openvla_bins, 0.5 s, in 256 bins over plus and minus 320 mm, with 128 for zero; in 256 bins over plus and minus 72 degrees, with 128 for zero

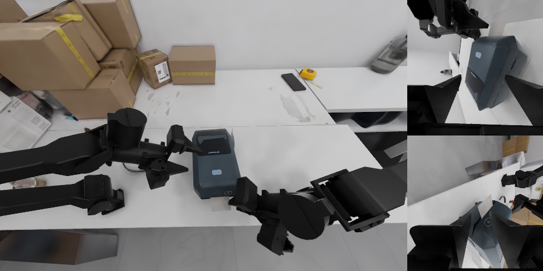R 89 190 384, -70 30 65, -67 -61 -43, 34. L -37 72 408, 86 22 45, -47 69 55, 86. Camera 532, -1 -58 -81

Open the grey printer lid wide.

127 129 131 128 129 130 58 128 128 128 128 128 128 255
